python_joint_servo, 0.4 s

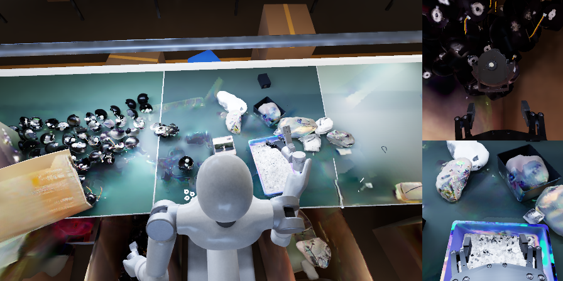R joints -6 13 25 -117 -15 54 52, 458 -333 183, 79 19 -59, 25 -97 1, 71. L joints 42 15 -28 -51 -16 34 -17, -193 461 -248, -20 0 -98, 56 -82 -12, 70. Camera -110 46 1288, 47 -1 -89, -4 -100 -1
right.servo_j([-0.104, 0.222, 0.434, -2.049, -0.265, 0.942, 0.909])
right.gripper.move(0.071)
left.servo_j([0.725, 0.265, -0.488, -0.885, -0.288, 0.599, -0.292])
left.gripper.move(0.070)

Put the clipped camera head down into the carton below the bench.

left.servo_j([1.017, 0.219, -0.600, -1.390, -0.355, 0.831, -0.321])
left.gripper.move(0.071)
